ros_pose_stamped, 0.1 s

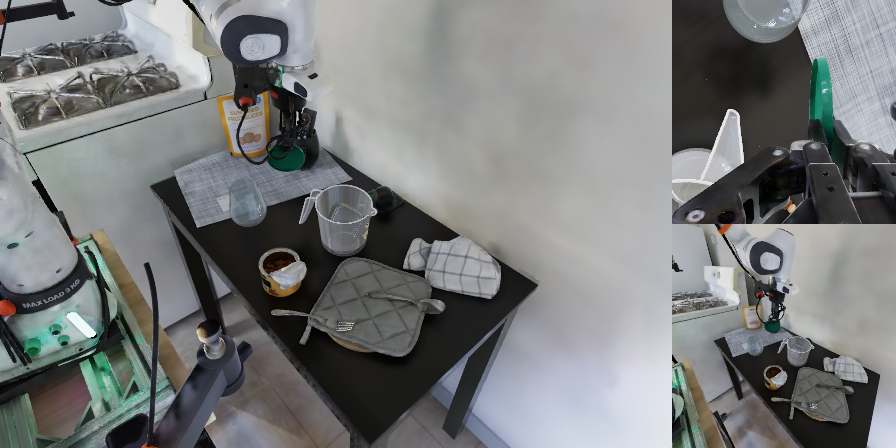R 510 37 208, 0 21 -98, 57 81 17, 5. Camera 86 -670 691, 47 59 -66, 78 -63 -1
pose: {position: {x: 0.5096, y: 0.0368, z: 0.2077}, orientation: {x: -0.295, y: -0.950, z: -0.099, w: 0.030}}
gripper: {position: 0.0055}

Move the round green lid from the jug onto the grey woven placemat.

pose: {position: {x: 0.4919, y: 0.0788, z: 0.2048}, orientation: {x: -0.255, y: -0.954, z: -0.155, w: 0.016}}
gripper: {position: 0.0000}
